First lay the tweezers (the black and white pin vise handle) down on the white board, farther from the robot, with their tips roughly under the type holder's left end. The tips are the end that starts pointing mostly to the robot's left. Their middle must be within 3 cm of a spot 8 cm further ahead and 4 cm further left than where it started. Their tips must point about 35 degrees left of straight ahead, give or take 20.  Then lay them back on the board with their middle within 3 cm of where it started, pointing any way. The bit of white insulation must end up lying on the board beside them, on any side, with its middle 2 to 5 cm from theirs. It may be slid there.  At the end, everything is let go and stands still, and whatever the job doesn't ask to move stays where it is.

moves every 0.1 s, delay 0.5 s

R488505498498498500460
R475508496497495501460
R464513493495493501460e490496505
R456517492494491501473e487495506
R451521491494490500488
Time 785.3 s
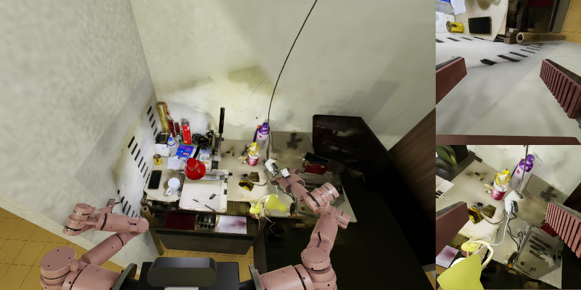C549 R589711390500560580589464528082e625709337 L374756353500583555501555417081e417727323

R446525489492490501500
R445526489492489501500e478507504
R446528490492489501500e483507501
R449530490492489501500
R449532490492489501500
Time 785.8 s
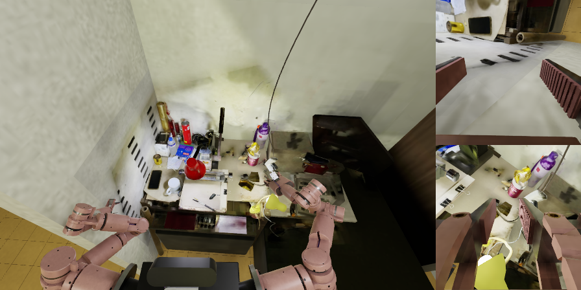C549 R572719386491567573586468540026e619710339 L374756353500583555501555417081e417727323

R450535491492489501500
R451536491492489501500
R453538491492489501500
R455540492492490501500
R458542493492490501500
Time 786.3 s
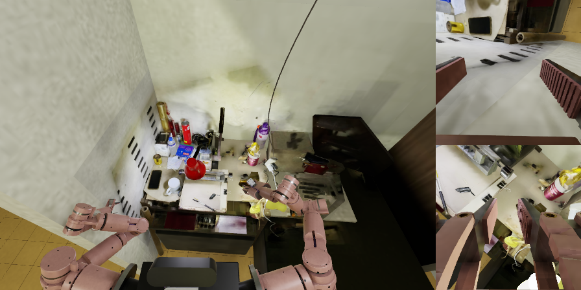C549 R543735381476577559576478561024e605717340 L374756353500583555501555417081e417727323

R459544492492489501500
R462545493492490501500
R465545494492490501500
R471539496495495501500
R477533498
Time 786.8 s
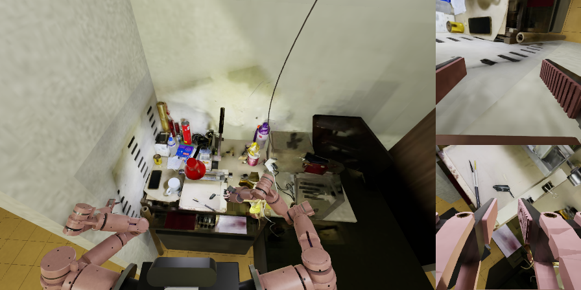C549 R518756377464584540563490577024e594728335 L374756353500583555501555417081e417727323

R484524499
R489516499
R494508500
R498501500
hold
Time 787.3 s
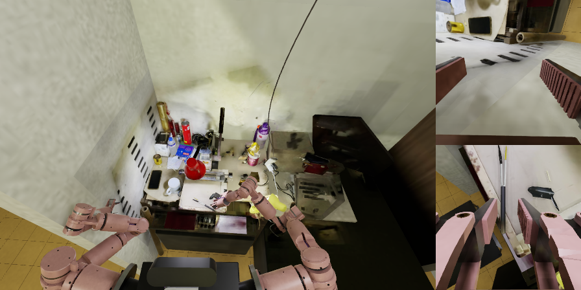C549 R499779374457587524551501586024e586736329 L374756353500583555501555417081e417727323

hold
R500499502
R500499502
hold
R498505504
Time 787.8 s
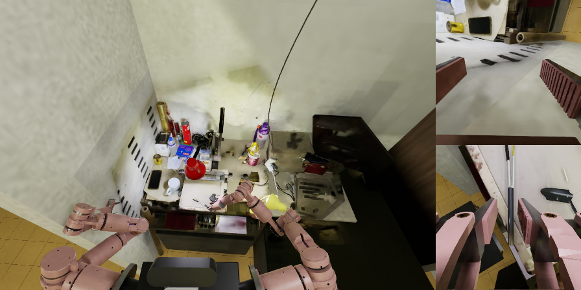C549 R495786373457587524551502586024e583738327 L374756353500583555501555417081e417727323

R496512507
R497515505
R499516502
R500513501
R500509500
R500504500
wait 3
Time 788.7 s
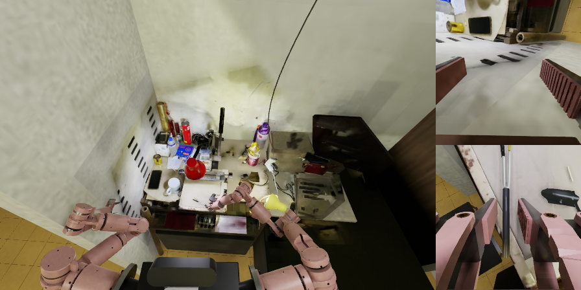C549 R494792376457587524551501586024e583739326 L374756353500583555501555417081e417727323

R500501500
hold
R500502500
R500502500
R500502500
R500502500
R500502499
R500502500
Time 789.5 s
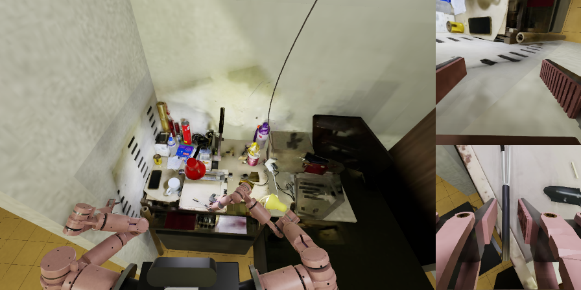C549 R494794376457587524551501586024e583740325 L374756353500583555501555417081e417727323

R500502500
R500503500
R500502500
R500500500
hold
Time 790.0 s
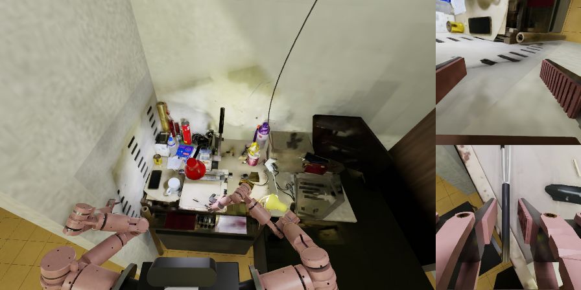C549 R494795376457587524551501586024e583740325 L374756353500583555501555417081e417727323

R501500499
hold
R500499500
R500499500
R500499500500500500476
R500500500500500500476
R500500500500500500489
R500499500500500500493
R500500500500500500493
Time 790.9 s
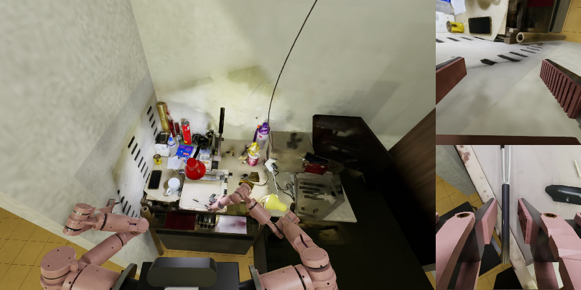C549 R494795376457587524551501586024e583741324 L374756353500583555501555417081e417727323

R500500500500500500493
R500496500
R500492500
R500488500
R500485500
R500490501
R500497501
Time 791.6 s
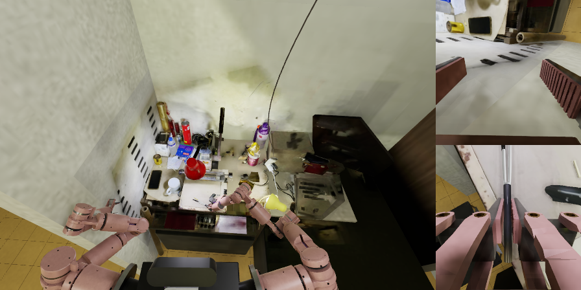C549 R494794376457587524551501586008e583740325 L374756353500583555501555417081e417727323

hold
hold
R494500507500506500493
R488499515500512500493
R483498520500516500493
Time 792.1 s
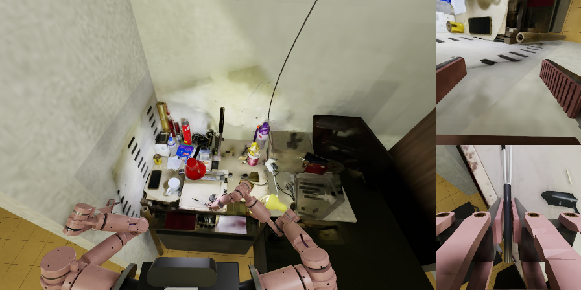C549 R494789375457587524550501586008e581739326 L374756353500583555501555417081e417727323

R480497524500520500493
R479500523500519500493
R480504522500518500493
R485509515500513500493
R491514508500508500493
R496512503500504500493
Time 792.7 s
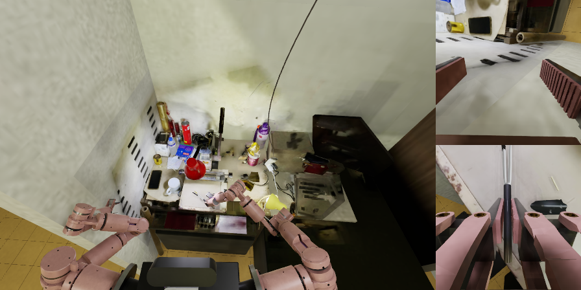C549 R490789383464588532568501573008e573736326 L374756353500583555501555417081e417727323

R499509500
R499504500500500500517
R500501500500500500517
R500500500500500500513
hold
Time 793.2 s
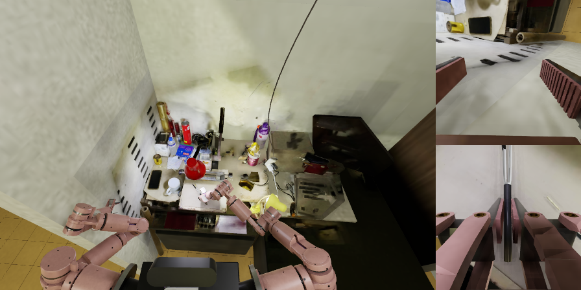C549 R483794393474587541585500553008e558731324 L374756353500583555501555417081e417727323

hold
hold
hold
hold
hold
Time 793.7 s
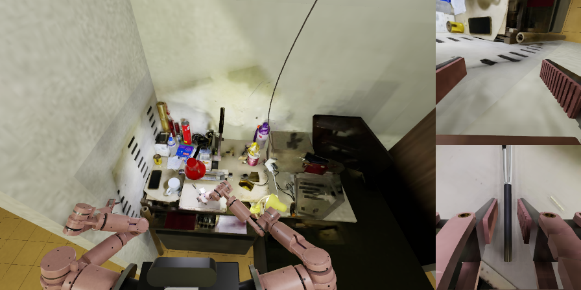C549 R482795393474587541585501553023e558731324 L374756353500583555501555417081e417727323

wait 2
R501491500500498500500
R501482500501496501500
R513485510503489503500
R526492516505481504500
R530499518505482505500
R530503518504484504500
R523503512503488503500
R517503509502492502500
R509502505501496501500
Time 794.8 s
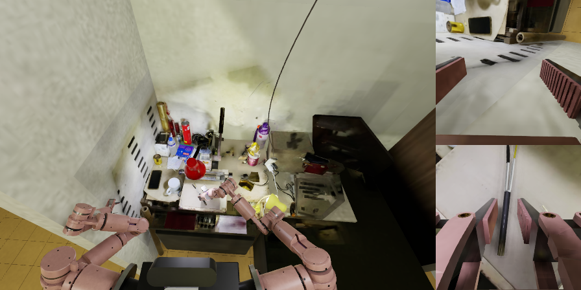C549 R484789394465585539576502565023e565733326 L374756353500583555501555417081e417727323

R503501502
hold
hold
R497502502500500500491
R494505505500500500491
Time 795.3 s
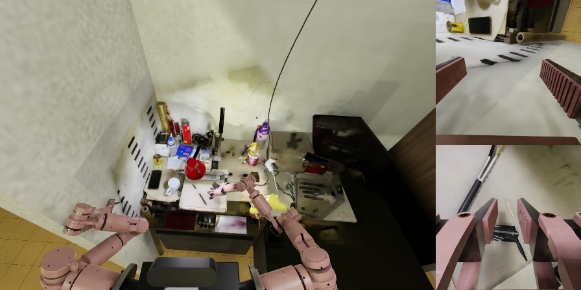C549 R496789401450580534557501582023e583736329 L374756353500583555501555417081e417727323

R496508503500500500494
R498510501
R499509500
R499507499
R500504500
R500503500
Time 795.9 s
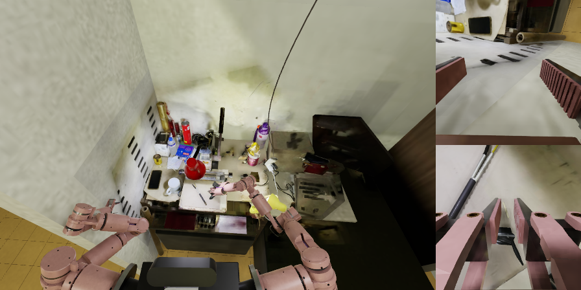C549 R495791403450580534558501582015e582736329 L374756353500583555501555417081e417727323

hold
hold
hold
hold
hold
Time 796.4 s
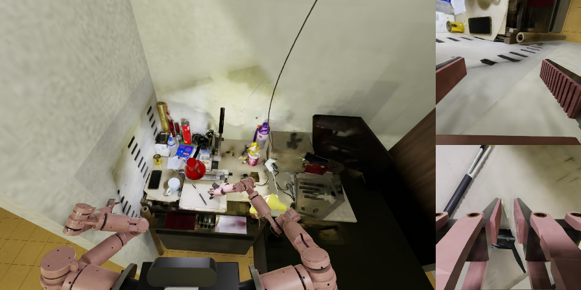C549 R495794403450580534558501582015e581737328 L374756353500583555501555417081e417727323

R500501500
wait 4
R500501500500500500495
R500502500500500500495
R500501500500500500495
R500501500500500500495
R501501500500500500495
hold
hold
hold
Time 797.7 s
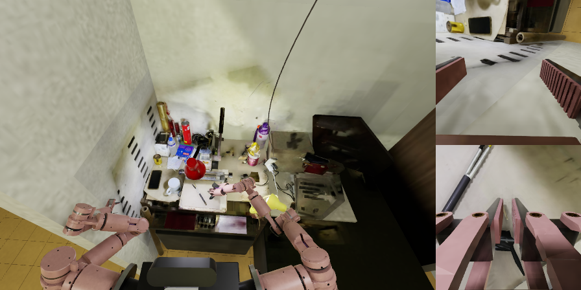C549 R495795404450579535558501582009e581737328 L374756353500583555501555417081e417727323

hold
R500493500
R500486500
R500491500
R500497501
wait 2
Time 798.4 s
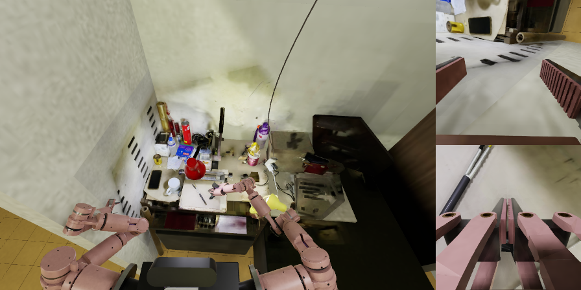C549 R495795403450579535558501582002e581737328 L374756353500583555501555417081e417727323

R498498494
R496496487
R494497480
R492499476
R493502478
R494504482
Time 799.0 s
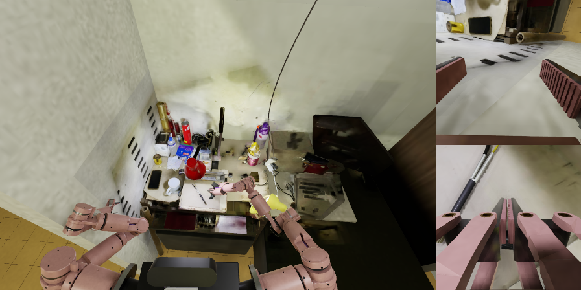C549 R494792402450579534558501582002e581737328 L374756353500583555501555417081e417727323

R497507490
R499508496
R500504499500500500510
R500501500500500500510
R500500500500500500507
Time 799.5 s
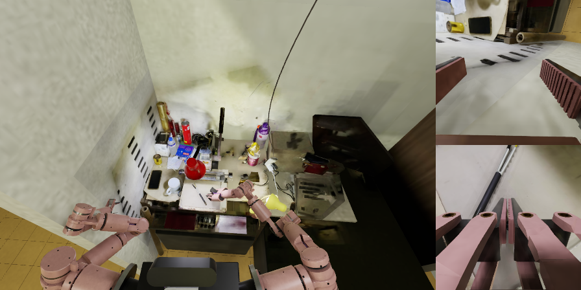C549 R492792392450580535558501581002e583740325 L374756353500583555501555417081e417727323

hold
hold
hold
hold
hold
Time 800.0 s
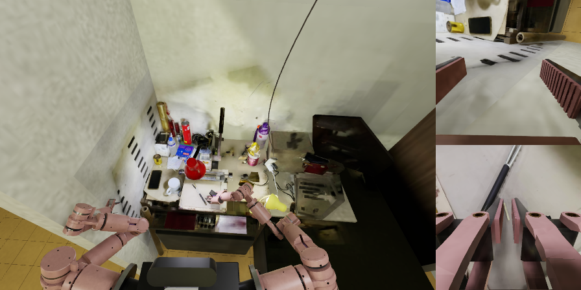C549 R491794390450580534558501582010e583741324 L374756353500583555501555417081e417727323

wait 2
R500493500
R499486500500501500500
R494485503498510497514
R489487504495518495514
R481491504495518496509
R479498505496517496500
R482499503497513497500
R486499501497510498500
R493499500498505499500
